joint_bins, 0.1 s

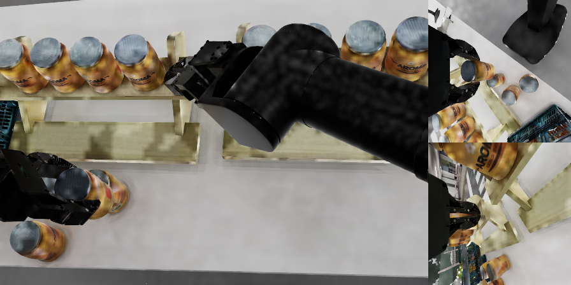R joints -67 -29 90 -79 113 -25 1, 554 22 153, 43 58 -69, -80 60 0, 0. L joints -58 59 -71 -122 -89 -67 -27, 348 153 180, 21 -26 -94, 77 64 0, 65. Camera 158 -192 853, 35 19 -92, 4 -98 -19

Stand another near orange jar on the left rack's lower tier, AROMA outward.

128 128 128 128 128 128 128 0 126 119 128 138 126 126 129 136
